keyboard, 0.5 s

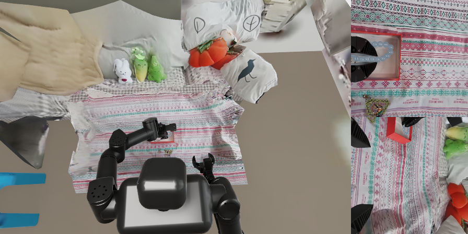R 180 1322 268, -16 54 82, 98 1 19, 94. L -65 1414 425, 25 97 3, 8 1 -100, 10. Camera 1486, 0 92 38, 100 0 0

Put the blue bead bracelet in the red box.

L> d1 f7 s2 k1 z15
